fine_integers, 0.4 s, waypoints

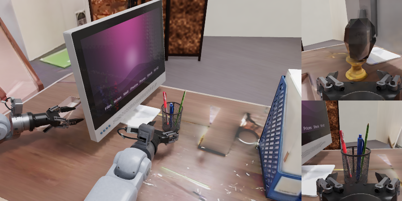R 652 -184 60, 95 21 -24, 22 -98 0, 90. L 507 154 48, 92 -31 -24, -32 -95 0, 90. Camera 53 -554 637, 67 50 -55, 59 -80 0
65155,-18409,6002,-23565,-2614,-18436,8980,50698,15396,4811,22933,-3776,18046,8980

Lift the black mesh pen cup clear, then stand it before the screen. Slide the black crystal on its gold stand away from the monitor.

73382,-16531,4196,-23569,-2641,-18396,8980,60053,12252,2002,22988,-3724,18019,8980
